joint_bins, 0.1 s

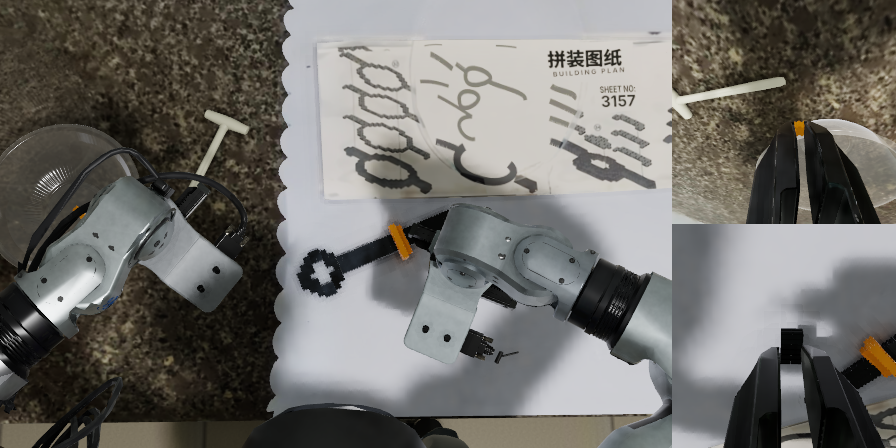R joints -94 -61 77 -13 -1 -8 85, 249 -104 44, -2 -5 -100, 40 92 -5, 10. L joints -114 82 -94 -18 -5 10 -80, 282 185 92, 17 8 -98, -78 62 -8, 5. Camera 106 12 867, 23 1 -97, 2 -100 0

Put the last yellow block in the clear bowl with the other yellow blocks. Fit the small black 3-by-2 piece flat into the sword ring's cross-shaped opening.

112 147 141 146 129 107 121 10 133 130 126 159 136 97 138 0
